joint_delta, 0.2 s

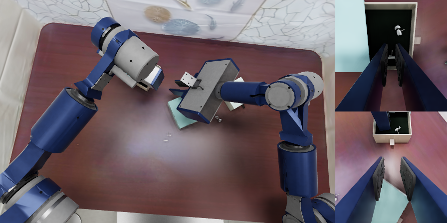R joints -75 105 79 -93 12 85 -43, 477 -15 71, 32 48 -82, 83 -56 0, 23. L joints -126 -113 126 -61 -4 92 -9, 525 90 38, 14 -10 -98, -55 -84 0, 10. Camera 306 43 607, 18 -5 -98, -4 -100 4

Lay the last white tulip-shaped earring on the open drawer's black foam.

R500500500500500500500499 L500500500500500500500515
